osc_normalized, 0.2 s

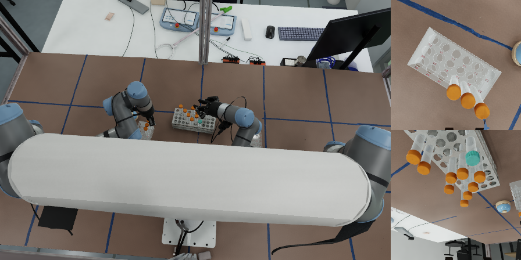R 505 1 272, 49 68 -54, -82 58 0, 36. L 451 243 159, 3 -6 -100, 92 39 0, 29. Camera -151 -27 1394, 42 3 -91, 7 -100 0

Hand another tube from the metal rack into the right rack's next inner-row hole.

[0.000, 0.000, 0.000, 0.000, 0.000, 0.000, 0.18, 0.248, -0.287, -0.012, 0.018, 0.020, -0.213, 0.34]
